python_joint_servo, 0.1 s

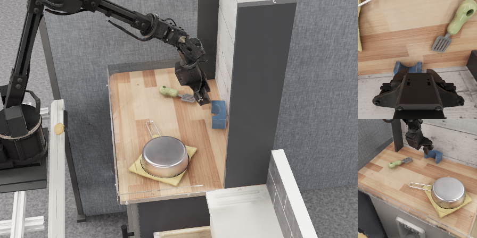R joints 12 23 13 -10 37 -150, 390 69 55, 36 -6 -93, 15 99 -1, 31. Camera 203 -828 837, 10 72 -68, 99 -15 0
arm.servo_j([0.210, 0.408, 0.235, -0.175, 0.648, -2.622])
arm.gripper.move(0.031)

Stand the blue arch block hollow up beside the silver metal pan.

arm.servo_j([0.206, 0.412, 0.228, -0.167, 0.646, -2.624])
arm.gripper.move(0.032)
